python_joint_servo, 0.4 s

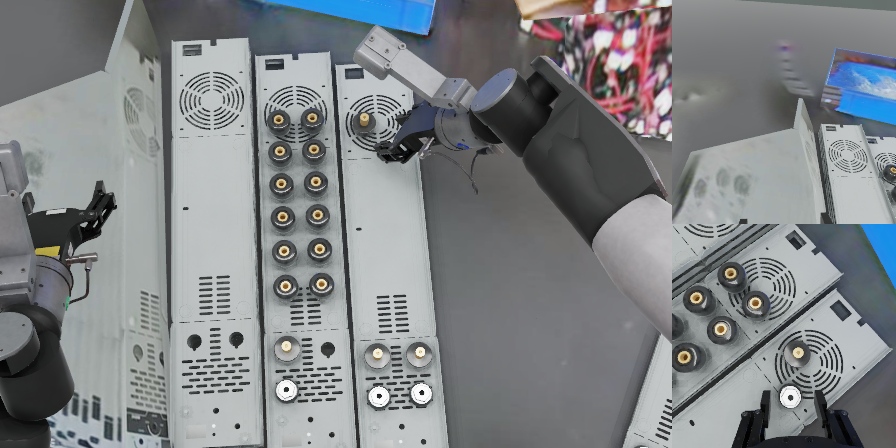R joints 75 11 -96 -44 61 38 28, 603 17 65, 27 43 -86, 84 -54 -1, 41. L joints 13 30 -17 -130 -62 61 37, 438 376 205, 79 15 -59, 20 -98 1, 70. Camera 114 60 1097, 33 2 -94, 7 -100 0
right.servo_j([1.307, 0.200, -1.668, -0.768, 1.059, 0.657, 0.486])
right.gripper.move(0.041)
left.servo_j([0.219, 0.527, -0.292, -2.269, -1.088, 1.068, 0.640])
left.gripper.move(0.070)

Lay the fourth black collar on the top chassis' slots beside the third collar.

right.servo_j([1.253, 0.144, -1.692, -0.656, 1.040, 0.580, 0.505])
